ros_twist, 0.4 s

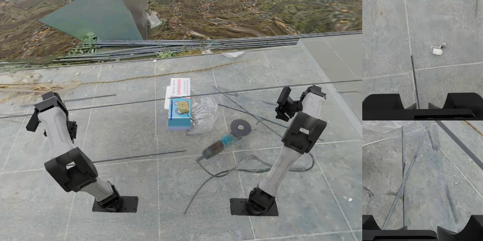R 465 -510 70, 48 46 -75, 84 -49 24, 54. L 221 484 190, 0 42 -91, 100 0 0, 22. Camera -198 -22 946, 57 4 -82, 3 -100 -3

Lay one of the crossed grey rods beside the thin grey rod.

right_twist: {linear: {x: 0.000, y: 0.001, z: 0.001}, angular: {x: -0.01, y: 0.02, z: 0.01}}
right_gripper: {position: 0.056}
left_twist: {linear: {x: 0.000, y: 0.000, z: 0.000}, angular: {x: 0.00, y: 0.00, z: 0.00}}
left_gripper: {position: 0.022}
